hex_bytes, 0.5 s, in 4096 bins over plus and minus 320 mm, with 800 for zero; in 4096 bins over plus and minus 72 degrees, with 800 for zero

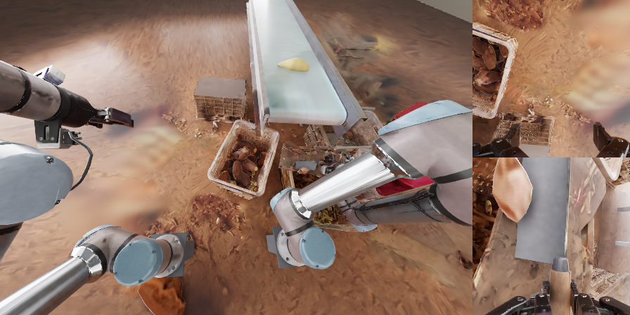R 574 769 412, 7 74 67, -3 -67 74, 26. L -356 338 303, 0 88 48, -100 1 -2, 87. Camera 812, 3 87 49, 100 -3 0

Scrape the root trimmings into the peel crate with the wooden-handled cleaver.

80078666C800800800FFD800800800800800800010
